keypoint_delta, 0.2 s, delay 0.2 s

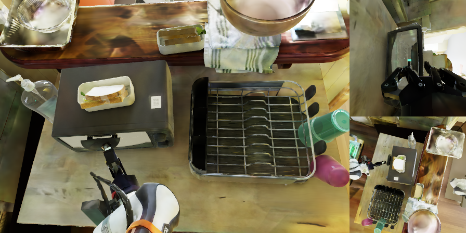R -258 690 214, -50 25 83, 1 -96 29, 46. Camera 871, -9 91 41, 99 10 0

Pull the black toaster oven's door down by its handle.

R482513532501510495499502500
